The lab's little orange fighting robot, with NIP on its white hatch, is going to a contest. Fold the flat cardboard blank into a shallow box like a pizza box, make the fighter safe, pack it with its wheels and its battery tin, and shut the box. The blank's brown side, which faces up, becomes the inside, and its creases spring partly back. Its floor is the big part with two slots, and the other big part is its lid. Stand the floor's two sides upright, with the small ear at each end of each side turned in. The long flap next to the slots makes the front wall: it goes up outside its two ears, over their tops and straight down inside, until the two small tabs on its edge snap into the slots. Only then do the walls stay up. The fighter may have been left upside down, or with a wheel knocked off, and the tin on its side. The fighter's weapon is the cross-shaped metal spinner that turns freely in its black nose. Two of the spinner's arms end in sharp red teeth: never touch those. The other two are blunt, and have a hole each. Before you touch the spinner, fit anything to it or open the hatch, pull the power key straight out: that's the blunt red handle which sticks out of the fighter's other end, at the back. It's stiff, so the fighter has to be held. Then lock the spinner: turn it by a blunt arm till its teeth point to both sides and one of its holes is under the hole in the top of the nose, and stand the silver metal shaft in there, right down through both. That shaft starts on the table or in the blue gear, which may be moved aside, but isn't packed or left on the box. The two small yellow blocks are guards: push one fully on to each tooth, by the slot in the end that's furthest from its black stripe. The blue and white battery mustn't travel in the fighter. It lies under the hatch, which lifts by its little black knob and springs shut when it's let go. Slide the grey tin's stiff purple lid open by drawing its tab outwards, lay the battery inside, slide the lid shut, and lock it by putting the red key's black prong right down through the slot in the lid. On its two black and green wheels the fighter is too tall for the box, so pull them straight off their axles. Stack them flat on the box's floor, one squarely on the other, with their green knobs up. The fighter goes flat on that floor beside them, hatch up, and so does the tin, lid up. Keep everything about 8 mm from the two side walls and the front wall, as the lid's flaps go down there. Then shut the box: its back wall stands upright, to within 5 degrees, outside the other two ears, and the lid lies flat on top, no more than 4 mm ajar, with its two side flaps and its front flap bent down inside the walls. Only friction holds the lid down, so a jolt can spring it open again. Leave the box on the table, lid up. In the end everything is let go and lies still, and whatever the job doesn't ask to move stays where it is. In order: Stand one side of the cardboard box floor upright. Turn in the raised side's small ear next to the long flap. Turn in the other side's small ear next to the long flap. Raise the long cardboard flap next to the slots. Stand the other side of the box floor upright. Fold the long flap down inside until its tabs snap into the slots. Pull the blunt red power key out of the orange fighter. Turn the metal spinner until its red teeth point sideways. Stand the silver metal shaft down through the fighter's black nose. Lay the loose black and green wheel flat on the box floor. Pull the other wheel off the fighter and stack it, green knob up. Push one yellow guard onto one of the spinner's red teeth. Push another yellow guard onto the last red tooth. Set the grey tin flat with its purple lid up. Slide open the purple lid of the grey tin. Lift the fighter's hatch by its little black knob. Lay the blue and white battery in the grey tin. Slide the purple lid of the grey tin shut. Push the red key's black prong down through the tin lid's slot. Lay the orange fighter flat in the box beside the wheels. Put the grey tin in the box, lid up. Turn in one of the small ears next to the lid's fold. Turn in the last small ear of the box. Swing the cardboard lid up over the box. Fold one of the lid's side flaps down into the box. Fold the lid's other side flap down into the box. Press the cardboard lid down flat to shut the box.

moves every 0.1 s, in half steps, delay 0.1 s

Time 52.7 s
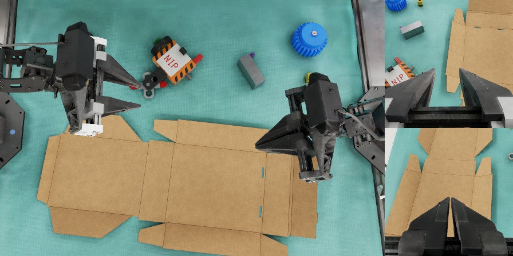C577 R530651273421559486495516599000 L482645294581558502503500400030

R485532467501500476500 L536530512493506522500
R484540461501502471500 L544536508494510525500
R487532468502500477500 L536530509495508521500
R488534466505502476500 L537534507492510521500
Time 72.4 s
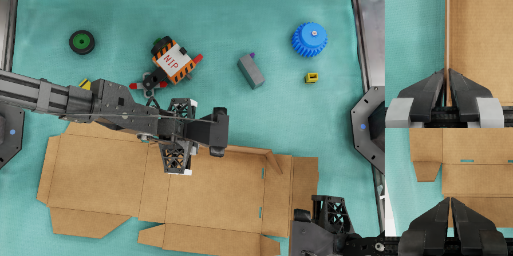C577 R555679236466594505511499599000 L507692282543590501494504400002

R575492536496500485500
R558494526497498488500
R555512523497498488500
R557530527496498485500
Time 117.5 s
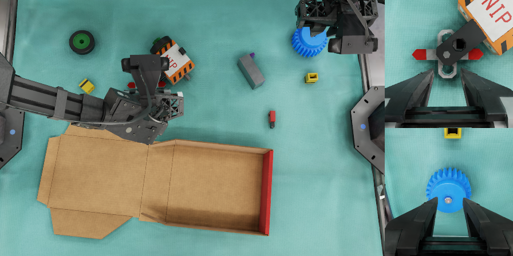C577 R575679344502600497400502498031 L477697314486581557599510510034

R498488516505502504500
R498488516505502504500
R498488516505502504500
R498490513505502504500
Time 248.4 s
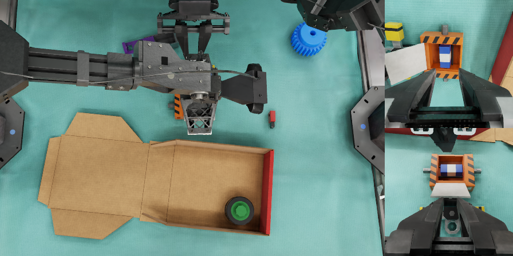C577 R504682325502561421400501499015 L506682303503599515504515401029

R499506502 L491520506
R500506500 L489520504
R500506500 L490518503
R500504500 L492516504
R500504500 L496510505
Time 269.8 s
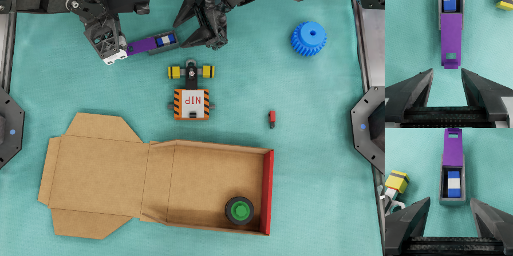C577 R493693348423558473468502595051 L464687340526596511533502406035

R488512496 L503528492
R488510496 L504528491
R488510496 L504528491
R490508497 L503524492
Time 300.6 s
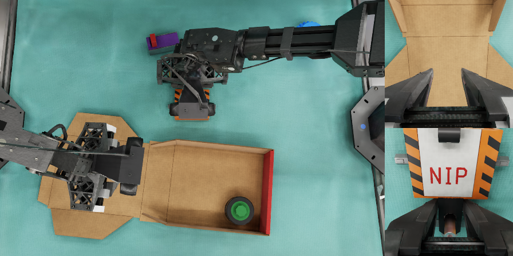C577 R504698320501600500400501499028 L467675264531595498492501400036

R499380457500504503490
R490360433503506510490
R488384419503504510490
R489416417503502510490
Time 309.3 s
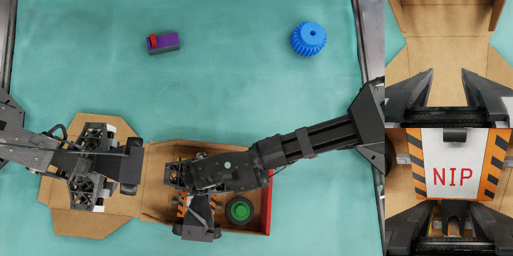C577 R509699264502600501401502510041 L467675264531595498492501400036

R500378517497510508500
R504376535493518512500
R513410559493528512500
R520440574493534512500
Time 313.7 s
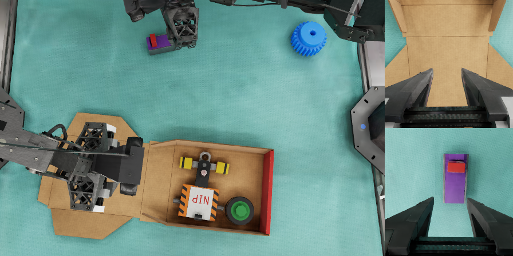C577 R491685345478597493476502597041 L467675264531595498492501400036

R496486502
R497488500
R498490499
R498490499
R500492500
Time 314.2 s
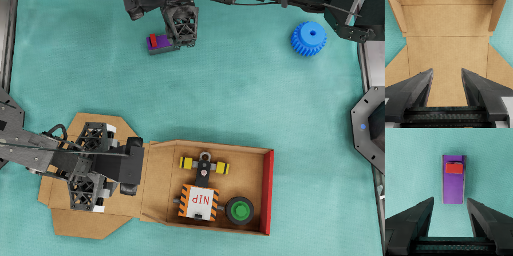C577 R490685345476597493477501597041 L467675264531595498492501400036

hold
hold
hold
hold
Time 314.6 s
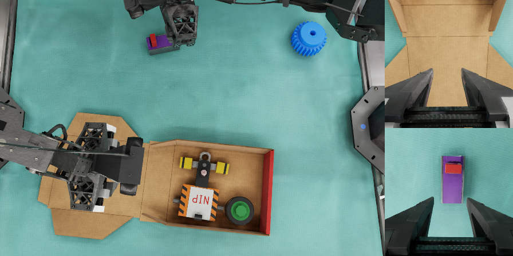C577 R490684345476597494477501597041 L467675264531595498492501400036

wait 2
R497524500498500499510
R496540502498500499510
R497554500500500497506
R500564500
R504564498498500493500
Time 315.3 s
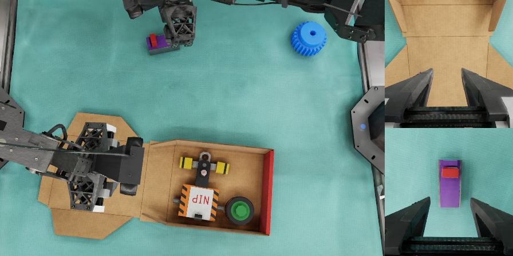C577 R488685346473596495478499597051 L467675264531595498492501400036

R505558496498500493500
R504554495496498495500
R504550495496498495500
R503550492498498493500
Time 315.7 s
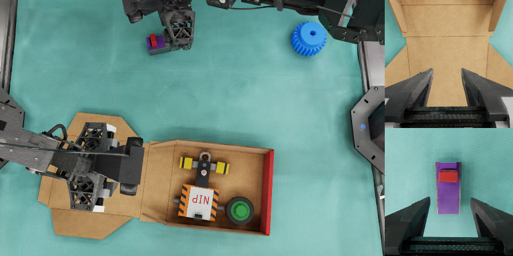C577 R488690346473596495478499598051 L467675264531595498492501400036

R505550494498498493500
R505548494498498493500
R502542494
R503536492
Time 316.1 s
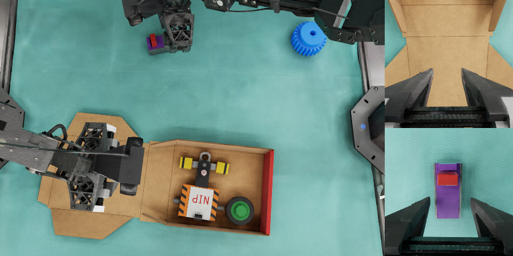C577 R487693346474596494479500598051 L467675264531595498492501400036

R503532492
R502526494
R502526494
R503528492
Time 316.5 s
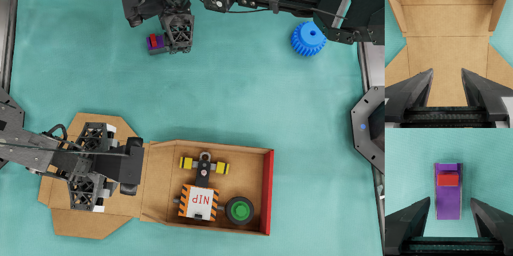C577 R488694346475597494479500598051 L467675264531595498492501400036

R502520494
R500510497
R498504496
R497502498
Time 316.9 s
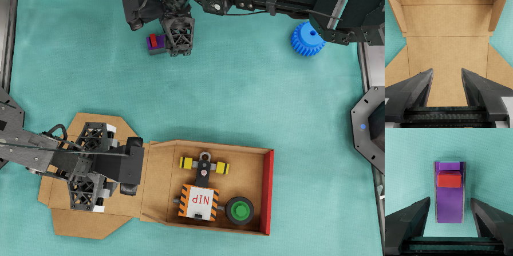C577 R488697346476597493478501598051 L467675264531595498492501400036

hold
hold
R498498499500500500460
R500498500500500500460
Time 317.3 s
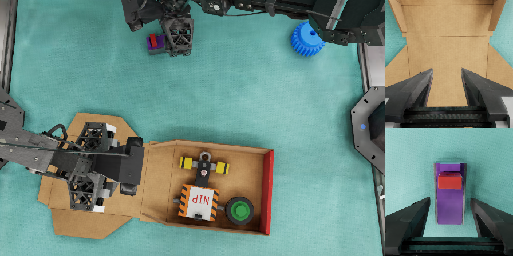C577 R488697346476597493478501598051 L467675264531595498492501400036

R500500500500500500463
R500500500500500500465
R500500500500500500465
R500500500500500500465
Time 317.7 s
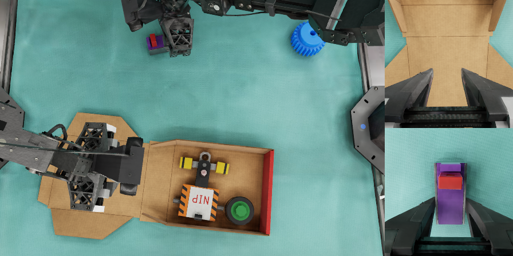C577 R488697346476597493478501598036 L467675264531595498492501400036

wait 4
R505456494500498500490
R508414486500496500490
R525392456502480501490
R532378429504466505490
R539402417502464504490
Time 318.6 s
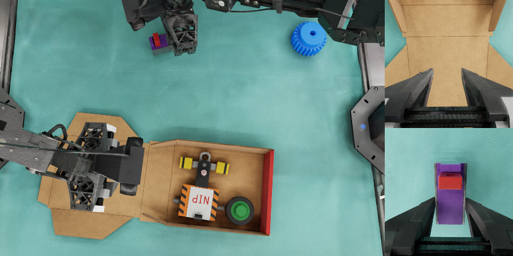C577 R491688342479597491470502595036 L467675264531595498492501400036

R541428418500466503490
R543444428499470502490
R530460455499482502490
R530468455500482503490
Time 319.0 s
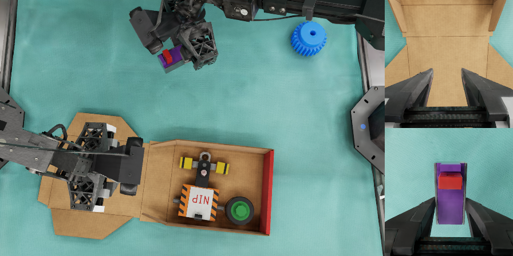C577 R497677328481597487451502587036 L467675264531595498492501400036

R538476446500476503490
R540476432499472502490
R540476425499472502490
R544480423499470502490
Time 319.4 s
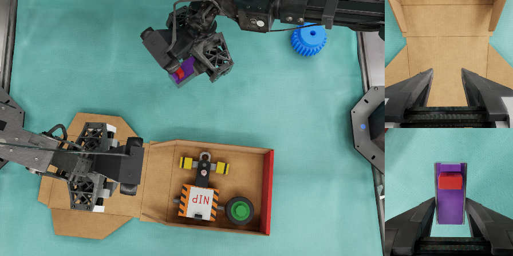C577 R503675319483597485438502578036 L467675264531595498492501400036

R543484428499472502490
R544484430499472502490
R545486429499470502490
R544486430499472502490
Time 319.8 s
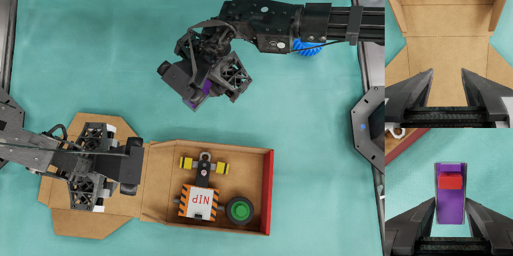C577 R509673308486597482426502567036 L467675264531595498492501400036

R545486429499470502490
R546490427498470499490
R547492430498472499490
R548500428498472499490
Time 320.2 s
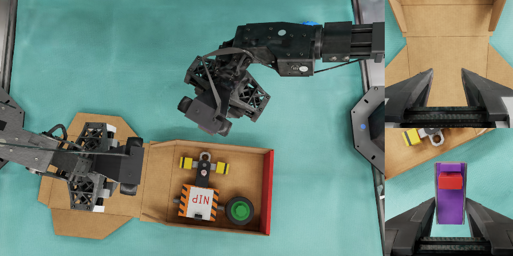C577 R517671295489597479413501549036 L467675264531595498492501400036

R548508428497470500490
R545512432498470499490
R545520436498474499490
R541522441498476499490
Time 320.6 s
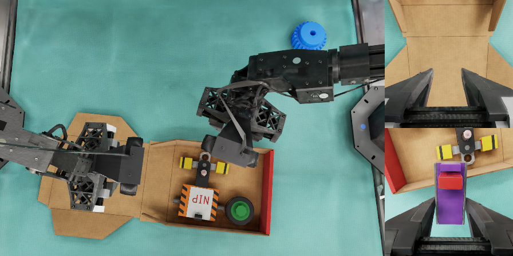C577 R524672283493597477405501532036 L467675264531595498492501400036

R536524452498480499490
R528518466497486498490
R525516473497490498490
R522516477498492499490
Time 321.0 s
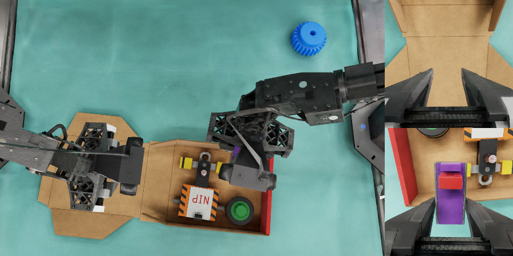C577 R528675275496597476402501520036 L467675264531595498492501400036

R522516477498492499490
R520514480498494499490
R518510486500494497490
R518510486
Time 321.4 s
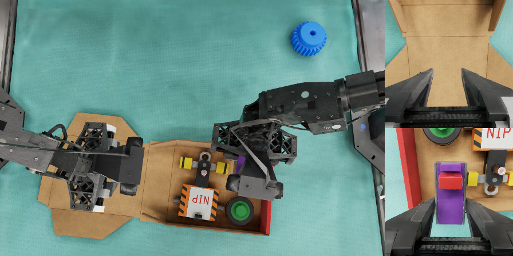C577 R530678271497597476401501515036 L467675264531595498492501400036

R518512486500496497490
R517512487498494499490
R516510492
R514508495
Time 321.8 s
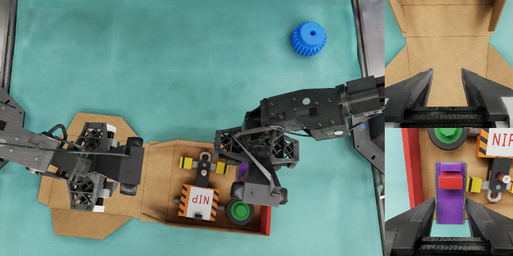C577 R531679269497597476401500512036 L467675264531595498492501400036

R511506498
R511504498
R511504498
R510504500
R508504499
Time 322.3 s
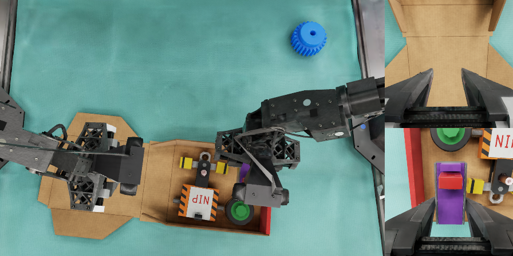C577 R532679269498597475401501511036 L467675264531595498492501400036

R504502501
R503500500
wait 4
R500526500
R499548502
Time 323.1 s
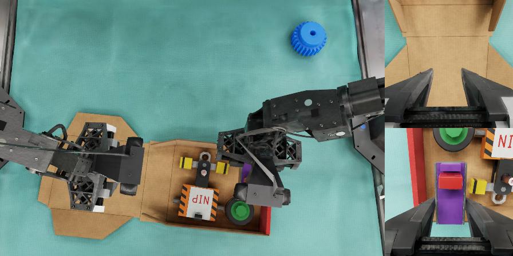C577 R533680269498597475401501511036 L467675264531595498492501400036

R500546503
R503548502
R503550502
R503550502
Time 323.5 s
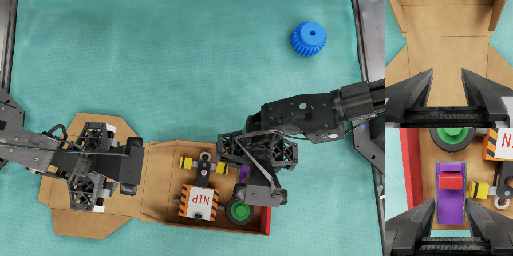C577 R532685269497597475401500511036 L467675264531595498492501400036

R503544502
R505532504
R506530502
R505530504
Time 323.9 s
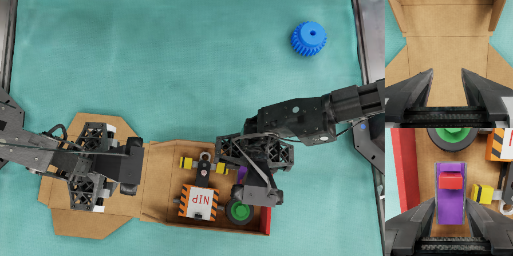C577 R532690269497597475401500511036 L467675264531595498492501400036

R503530502
R505526504
R505526504
R505528504
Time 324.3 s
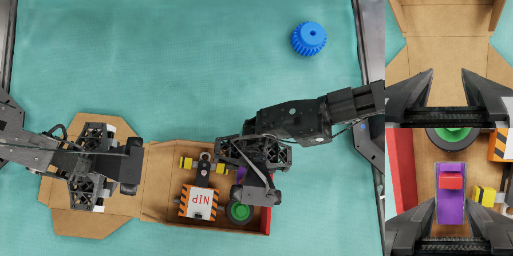C577 R532693269497597475401500511036 L467675264531595498492501400036

R506524502
R506518502
R506516502
R506514502
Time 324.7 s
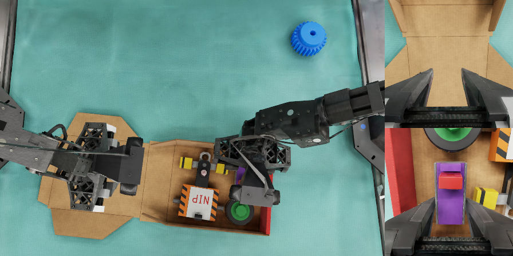C577 R532695269497597475401500512036 L467675264531595498492501400036

R505514504
R506514502
R505510504
R503506502
R503504502
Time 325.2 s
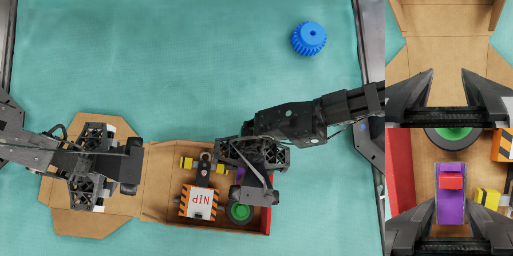C577 R532696269497597475401500511036 L467675264531595498492501400036

hold
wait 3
R502502501501498498514 L513502472500500500464
R502502501501498498508 L526504445500498500464
R502502501501498498506 L534506423500502500479
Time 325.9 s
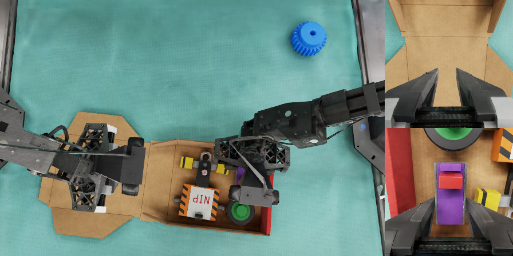C577 R533696269498597475401501511040 L468675262531595498494500400012

L525504439
R497468500 L524504443
R497438500 L530504440
R494412501 L533506428
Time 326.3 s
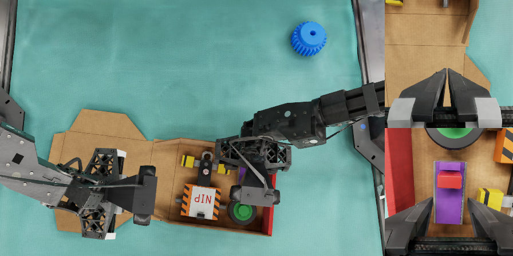C577 R534695269501597476401504510043 L472676251531595498493500400000

R487422501498502506500 L526504442
R489428494500502507500 L523502445
R492432491500502507500 L525502449
R492432491498502509500 L524502451
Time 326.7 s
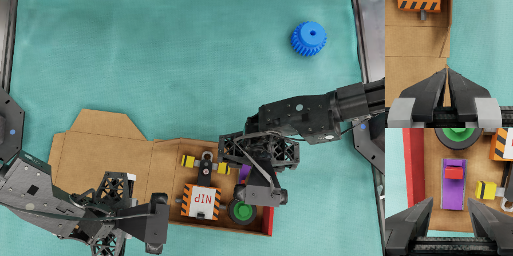C577 R535685269502597476401505510043 L477677241531595498493500400000

R493440490498500509500 L519500454
R491448488500500507500 L515500463
R495462484498500506500 L509498477
R497474480498500506500 L507496488
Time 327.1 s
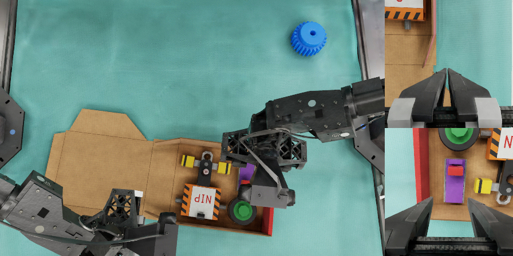C577 R536678268502597476401504511043 L479678235530595498493500400000

R498480479500500507500 L505496494
R501482478500502507500 L504496495
R503484480498502506500 L502496494
R505486479 L502496494
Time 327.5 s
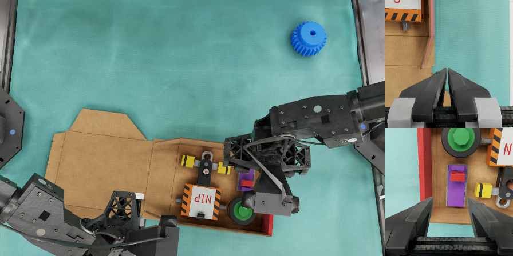C577 R537677266501597476401504510043 L480678234531595498493500400000

R502486484 L502496497
R499488487
R499486492
R498486493
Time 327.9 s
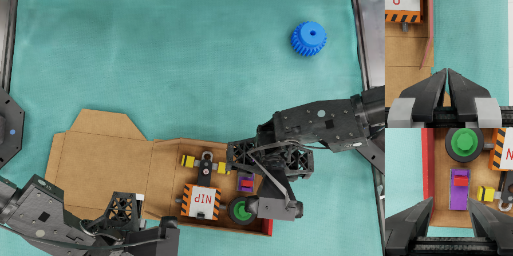C577 R538677264501597476401503510043 L480678234531595498493500400000

R495486494
R496486495
R496490495
R498494496
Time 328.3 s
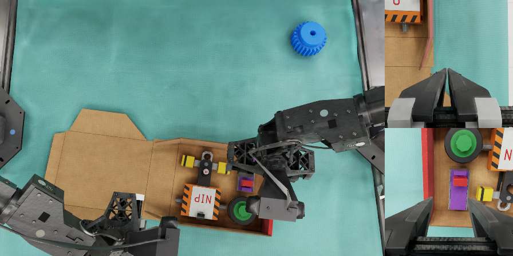C577 R537676264500597475401502511043 L480678234531595498493500400000

R497496498
R497498500
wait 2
R504492498499510502500 L504528508
R505484496496520502500 L505558516
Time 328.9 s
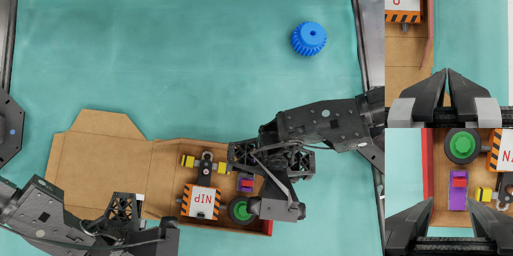C577 R537675263498597475401502512043 L480678233531595498492500400000

R509478494495526504500 L505580524
R510488497496518502500 L502558524
R511486496495522504500 L503536547
R512478494492532504500 L503524570
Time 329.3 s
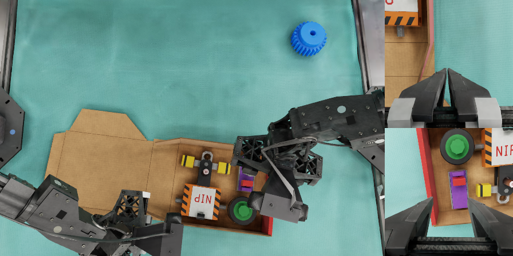C577 R538672263493596473403500526043 L482687235532595497491500400000

R511482496495524504500 L504516562
R510482493495526504500 L520508557
R513480492493534502500 L534500552
R512476491492540504500 L544500545
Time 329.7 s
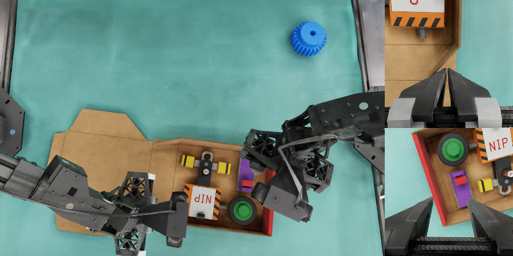C577 R540668261485595471410499544043 L484690244531595498491501400000

R507476490492542504500 L547500534
R501482488494536505500 L519476531
R498488489495530504500 L492450534
R496490489495528504500 L479426539
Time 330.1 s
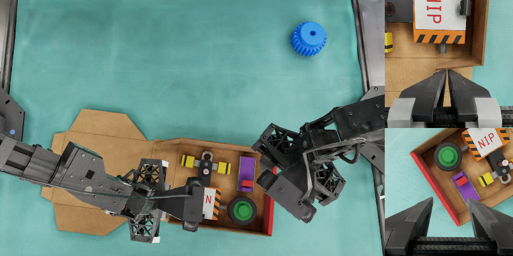C577 R541663259475592471425500566043 L490689250530595498492501400000

R493492490495526504500 L483444560
R491494488496526502500 L489470579
R488494486498526503500 L495488591
R490496490498516503500 L495492568
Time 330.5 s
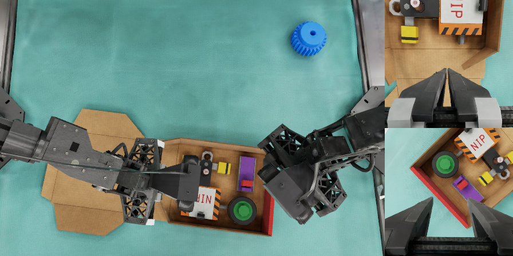C577 R540660257468591473438502579043 L488681260531595498491501400000

R490494490499514504500 L495494564
R486492492496522505500 L496494569
R485490487496524505500 L497494585
R486492489499516504500 L496496569
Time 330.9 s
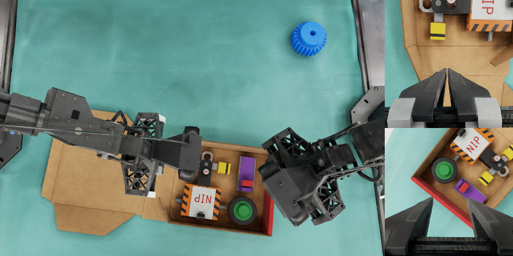C577 R538659255463590475450503586043 L488681272531595498490501400000

R484490488498518506500 L496500566498494499500
R479484487497524508500 L496506569
R479484485495526506500 L497506575
R476480482495528506500 L491534546
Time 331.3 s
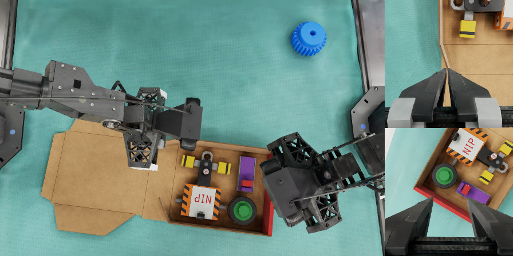C577 R537658253459589479464505593043 L489681284531595499491501400000

R474478481496532509500 L488562509
R477484483498522509500 L487564488
R479490485500520507500 L492540464
R478490486498522506500 L495518449
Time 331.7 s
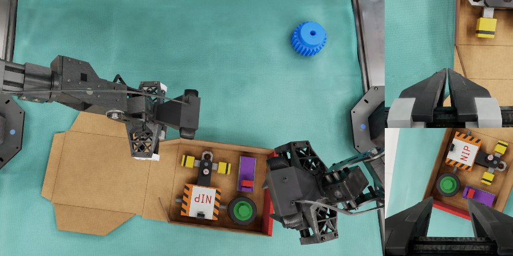C577 R535655250452586484482508598043 L489688287532595499493501400000

R479492485499522504500 L497510443
R482494487500514503500 L499506457
R484496488500512503500 L509504472
R483496493500512503500 L515502479
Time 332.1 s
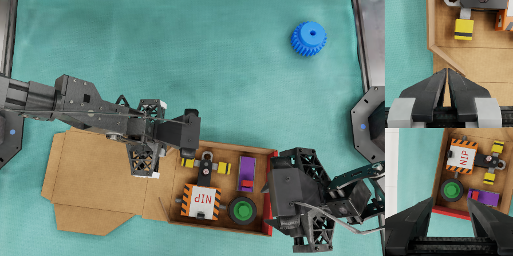C577 R533653248449585488495511599043 L489690279531595499493501400000

R484498491500510503500 L517502483
R484498491503508502500 L513502485
R486498492503508502500 L512500487
R486500492503508502500 L512500487
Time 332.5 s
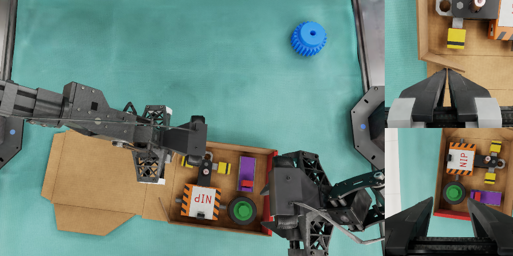C577 R532652247447585491503512599043 L492690276531595499493501400000

R486498492502506501500 L514502488
R485498494500506503500 L514500488
R488500496 L509500492
R489500494 L501500496
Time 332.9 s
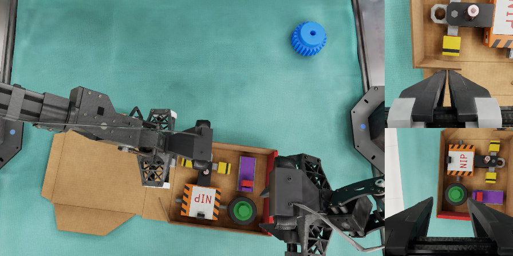C577 R532651247447584493509514599043 L494690274531595499493501400000

R489502494
R491504496
R490504497
R492502497
